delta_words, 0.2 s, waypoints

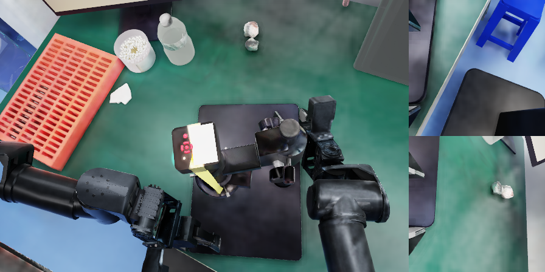R 63 822 329, -28 55 79, 95 26 16, 62. L -163 822 11, 34 89 -29, -93 37 3, 86. Camera 850, -18 93 33, 98 19 0

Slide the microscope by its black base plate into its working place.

R left 36 up 3 away 5 ccw 4 tipleft 2 close 6 L right 9 up 4 near 8 tipnear 1 ccw 2 tipright 1 close 6
